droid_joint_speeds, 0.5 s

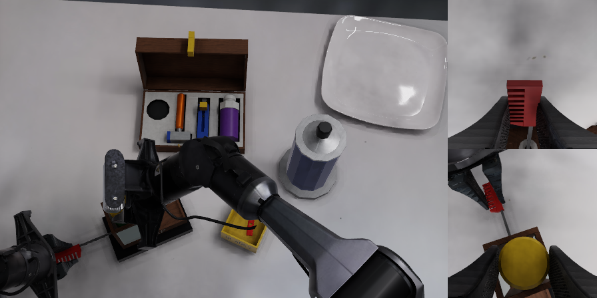R joints 47 116 -91 41 50 -74, 247 143 153, -9 64 -76, 99 15 0, 39. L joints 8 68 -13 -43 28 -73, 181 244 50, 35 -30 -89, 87 46 18, 22. Camera 8 -37 985, 38 3 -92, 8 -100 0

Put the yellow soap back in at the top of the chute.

[0.00, 0.01, 0.01, 0.01, -0.01, -0.02, 1.00, 0.00, 0.00, 0.00, 0.00, 0.00, 0.00, 1.00]
